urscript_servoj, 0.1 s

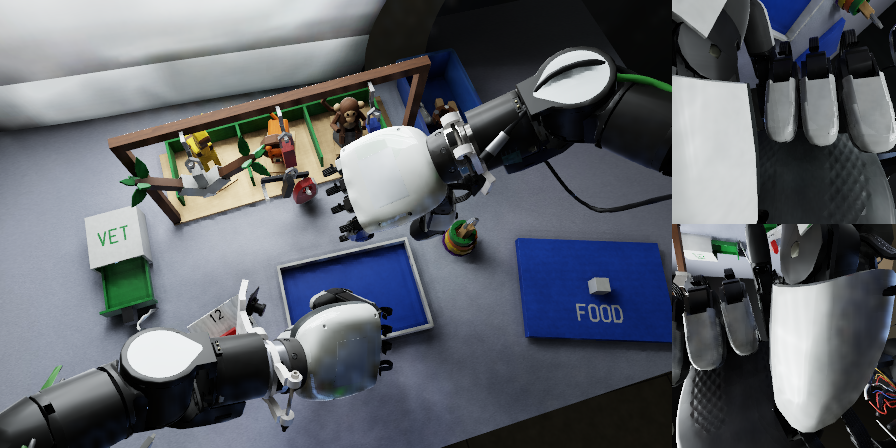R joints -18 -70 80 -105 54 13, 409 -76 113, -26 4 -97, -14 -99 -1, 42, tips 22 108 81, 26 43 89, 23 74 8, 41 72 -2, 58 70 -13. L joints 39 -67 50 85 -21 37, 322 23 48, 1 0 -100, -5 -100 0, 6, tips 34 -87 67, 35 -59 73, 15 -76 6, 30 -74 -6, 46 -72 -18. Camera 225 27 636, 36 -7 -93, -20 -98 0
servoj([-0.3215, -1.2193, 1.4020, -1.8245, 0.9471, 0.2222]) # right
rq_move(144) # right
set_thumb([0.022, 0.108, 0.081]) # right
set_index([0.026, 0.043, 0.089]) # right
set_middle([0.023, 0.074, 0.008]) # right
set_ring([0.041, 0.072, -0.002]) # right
set_little([0.058, 0.070, -0.013]) # right
servoj([0.6802, -1.1654, 0.8669, 1.4875, -0.3711, 0.6399]) # left
rq_move(238) # left
set_thumb([0.034, -0.087, 0.067]) # left
set_index([0.035, -0.059, 0.073]) # left
set_middle([0.015, -0.076, 0.006]) # left
set_ring([0.030, -0.074, -0.006]) # left
set_little([0.046, -0.072, -0.018]) # left

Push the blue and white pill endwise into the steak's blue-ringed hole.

rq_move(147) # right
servoj([0.6995, -1.1865, 0.8821, 1.4470, -0.3635, 0.6826]) # left
rq_move(255) # left
set_thumb([0.034, -0.088, 0.067]) # left
